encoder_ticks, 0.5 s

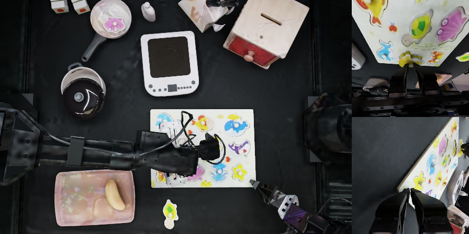R joints 66 12 50 -62 56 60, -153 -228 24, 39 63 -67, 36 57 74, 0. L joints -7 36 -13 -1 80 -14, -60 25 41, 2 24 -97, -99 -13 -6, 9. Camera -12 3 677, 7 -2 -100, 1 -100 2
2799,2181,2621,1346,2690,2726,0,1965,2459,1903,2036,2963,1894,9

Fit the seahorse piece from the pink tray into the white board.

2796,2187,2625,1363,2679,2719,0,1968,2473,1902,2033,2963,1897,0
